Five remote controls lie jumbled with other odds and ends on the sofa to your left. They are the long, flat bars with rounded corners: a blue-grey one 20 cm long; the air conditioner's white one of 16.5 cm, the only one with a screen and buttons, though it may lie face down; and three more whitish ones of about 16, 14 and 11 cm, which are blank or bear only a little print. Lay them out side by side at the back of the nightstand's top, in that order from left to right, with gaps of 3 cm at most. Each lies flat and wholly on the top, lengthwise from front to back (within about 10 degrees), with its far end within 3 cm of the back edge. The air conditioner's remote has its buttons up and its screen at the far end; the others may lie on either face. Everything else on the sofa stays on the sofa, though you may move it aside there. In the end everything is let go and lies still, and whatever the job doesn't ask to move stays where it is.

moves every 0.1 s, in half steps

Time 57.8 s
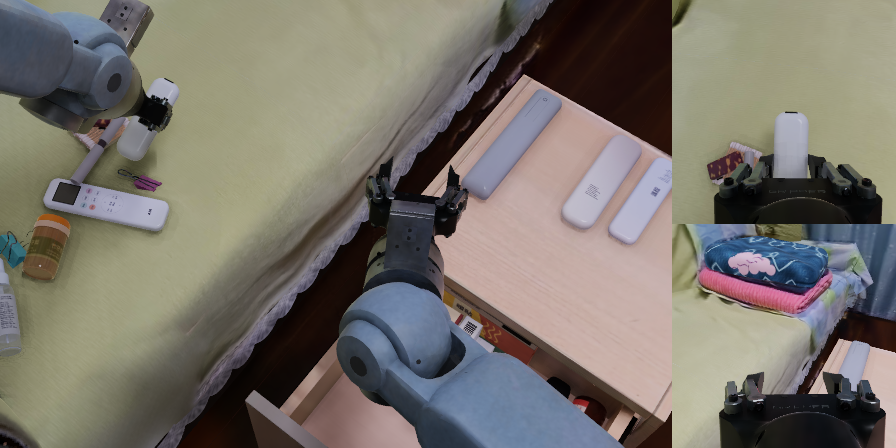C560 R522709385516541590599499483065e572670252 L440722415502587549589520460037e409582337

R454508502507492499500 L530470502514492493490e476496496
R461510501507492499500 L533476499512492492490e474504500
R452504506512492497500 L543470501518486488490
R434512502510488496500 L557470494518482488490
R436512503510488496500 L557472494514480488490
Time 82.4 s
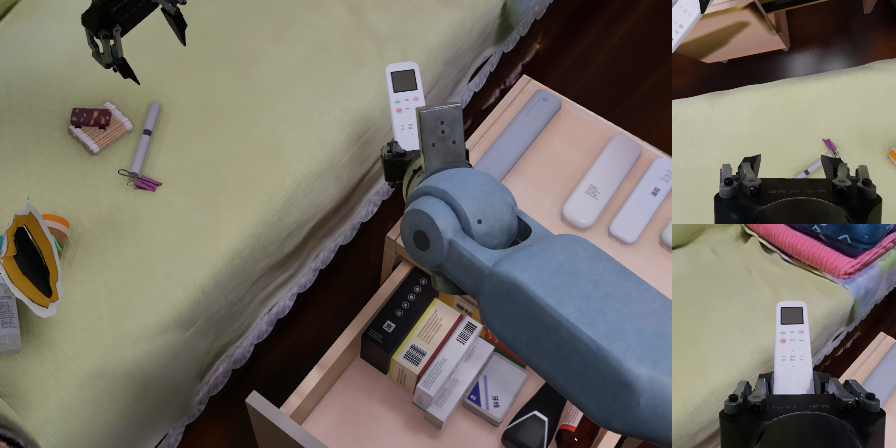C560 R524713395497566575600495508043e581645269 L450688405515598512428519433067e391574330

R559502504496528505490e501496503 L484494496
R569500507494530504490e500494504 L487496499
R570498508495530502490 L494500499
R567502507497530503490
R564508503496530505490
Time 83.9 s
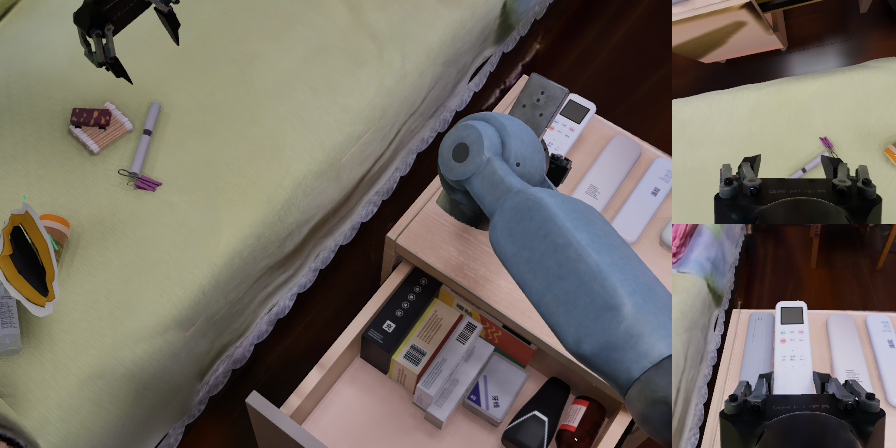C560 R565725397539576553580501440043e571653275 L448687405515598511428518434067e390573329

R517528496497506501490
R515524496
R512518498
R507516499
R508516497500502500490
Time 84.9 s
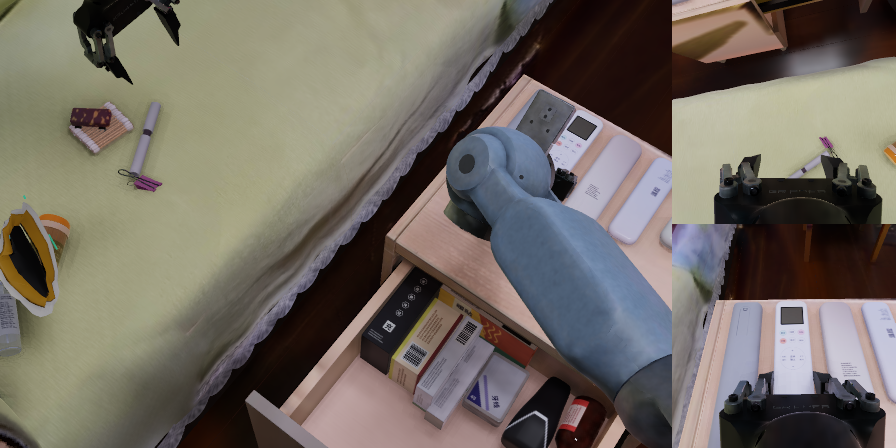C560 R568732397539576551579501438043e569655275 L448687405515598511428518434067e390573329

hold
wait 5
R500502500500502500514
R500502500500500500513
R501502498500500500510
hold
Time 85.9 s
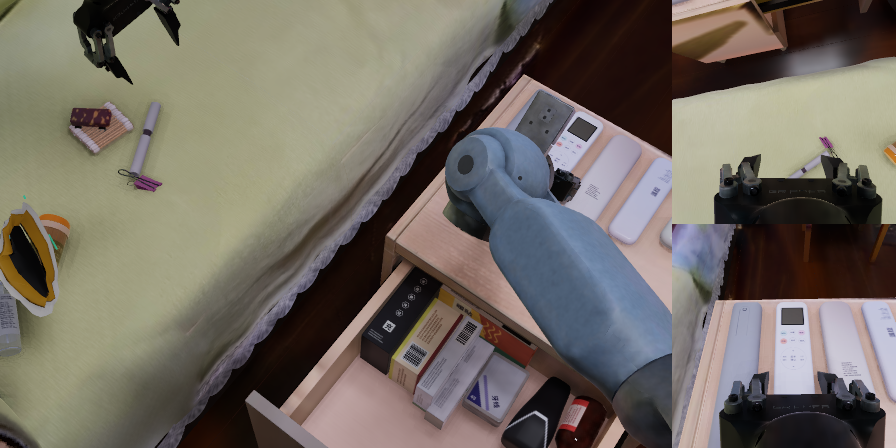C560 R568733397540576551578501438054e569655275 L448687405515598511428518434067e390573329

hold
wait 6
R498492499
R497484497
R489468495
R484452496
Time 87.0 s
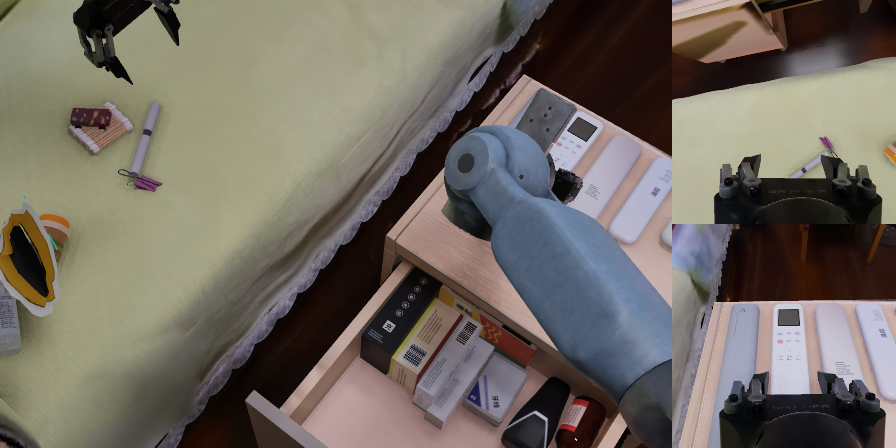C560 R568729395540576551578500437054e571654274 L448687405515598511428518434067e390573329

R475444498499492502500
R470444498499488502500
R468446497502484501500e518494484
R462450497502482501500e519496482
R459456494502482501500
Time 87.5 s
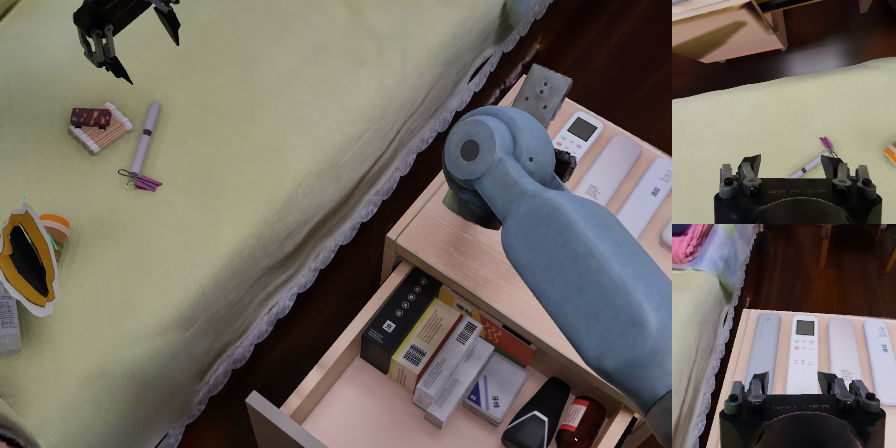C560 R561717394534576555585500447054e575652272 L448687405515598511428518434067e390573329

R456456496502480501500
R457458499502482501500
R457462499500482500500
R466472498500486500500
R478480500502492501500
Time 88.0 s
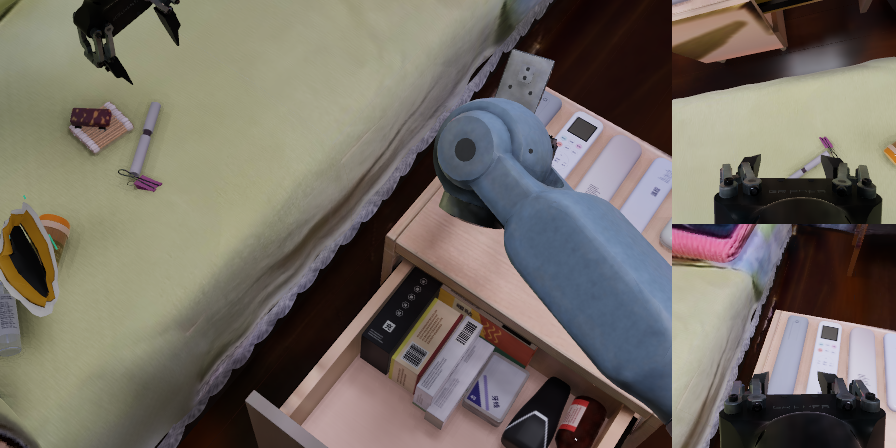C560 R552708393526576559591500459054e578649270 L448687405515598511428518434067e390573329

R489492500
R495496502e504486506
Re504486506
hold
hold
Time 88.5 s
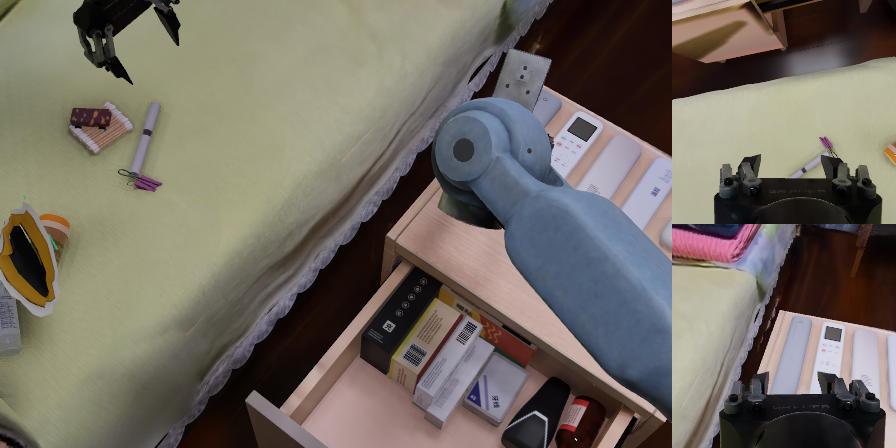C560 R551708393525576560592501460054e579647271 L448687405515598511427518434067e390573329

hold
hold
hold
hold
hold
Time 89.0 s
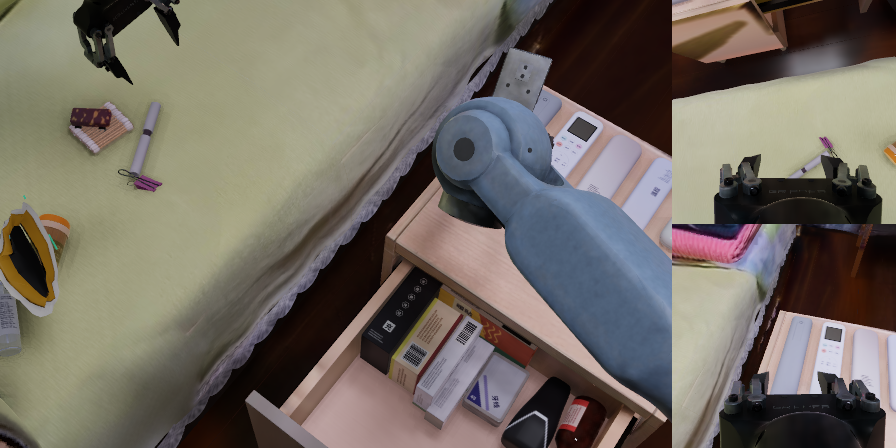C560 R551708393525576560592501460054e579647271 L448687405515598511427518434067e390573329

hold
hold
hold
hold
hold
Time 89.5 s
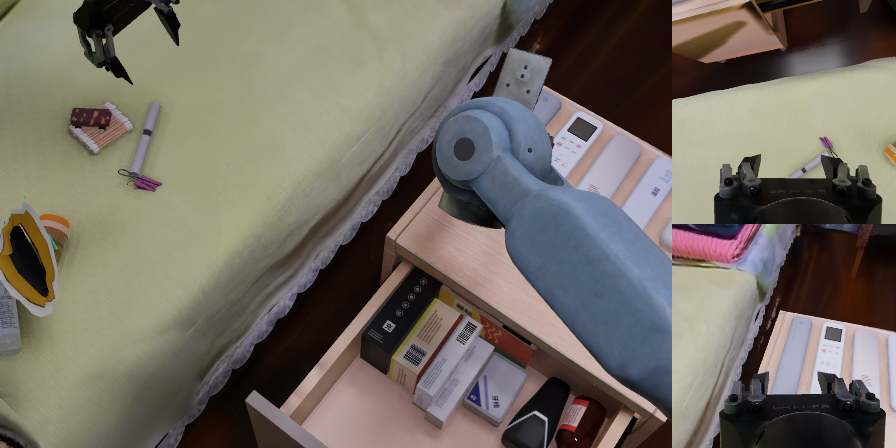C560 R551708393525576560592501460054e579647271 L448687405515598511427518434067e390573329

done
